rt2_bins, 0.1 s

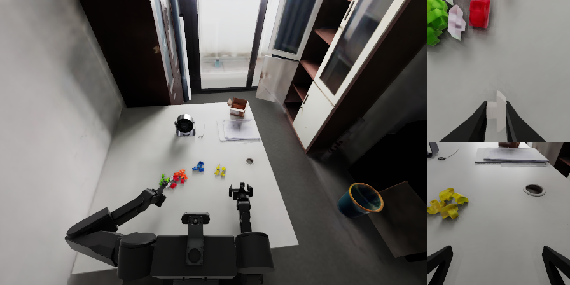R 437 -235 61, 93 0 -36, 1 -100 2, 99. L 346 249 64, 27 -17 -95, -54 -84 0, 20. Camera -98 -53 1158, 63 -1 -77, -1 -100 1

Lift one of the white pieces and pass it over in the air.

0 128 128 128 128 128 128 1 128 128 128 128 128 128 218
